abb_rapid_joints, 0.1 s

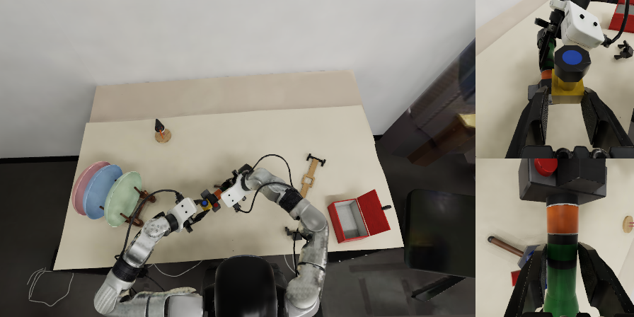R joints -84 -34 74 26 13 -8 50, 349 39 110, 15 60 -79, 66 53 53, 30. L joints -13 78 7 -35 -67 40 -28, 266 106 184, 51 -71 -49, -83 -55 -7, 28. Camera 29 24 1023, 43 -3 -90, -3 -100 1
T_ROB_R: MoveAbsJ [-83.8,-34.5,73.7,26.4,12.7,-8.4,50.2], vmax, fine, tool0;
T_ROB_R: g_MoveTo 29.7;
T_ROB_L: MoveAbsJ [-13.4,78.3,7.2,-34.8,-66.9,40.5,-27.7], vmax, fine, tool0;
T_ROB_L: g_MoveTo 28.0;

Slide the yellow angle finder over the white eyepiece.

T_ROB_R: g_MoveTo 0.0;
T_ROB_L: MoveAbsJ [-18.7,77.5,-1.4,-29.7,-66.4,40.7,-24.2], vmax, fine, tool0;
T_ROB_L: g_MoveTo 0.0;
